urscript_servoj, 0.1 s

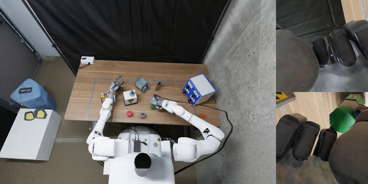R joints -35 -67 -46 -130 -49 7 37, 450 -110 74, 17 -25 -95, -81 -59 1, 46, tips -61 -138 229, -59 -196 229, -27 -140 130, -8 -146 122, 9 -152 116. L joints 48 27 21 -73 -39 -18 -2, 645 193 164, 37 -91 20, 85 25 -46, 96, tips -74 119 217, -79 234 214, -28 152 127, -8 157 118, 9 162 111. Camera -86 39 1314, 47 1 -88, 3 -100 1
servoj([-0.6127, -1.1666, -0.8062, -2.2766, -0.8612, 0.1242, 0.6462]) # right
rq_move(134) # right
set_thumb([-0.061, -0.138, 0.229]) # right
set_index([-0.059, -0.196, 0.229]) # right
set_middle([-0.027, -0.140, 0.130]) # right
set_ring([-0.008, -0.146, 0.122]) # right
set_little([0.009, -0.152, 0.116]) # right
servoj([0.8408, 0.4682, 0.3596, -1.2792, -0.6832, -0.3169, -0.0385]) # left
rq_move(0) # left
set_thumb([-0.074, 0.119, 0.217]) # left
set_index([-0.079, 0.234, 0.214]) # left
set_middle([-0.028, 0.152, 0.127]) # left
set_ring([-0.008, 0.157, 0.118]) # left
set_little([0.009, 0.162, 0.111]) # left

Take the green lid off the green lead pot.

servoj([-0.5902, -1.1934, -0.7693, -2.3254, -0.8096, 0.1199, 0.6877]) # right
rq_move(255) # right
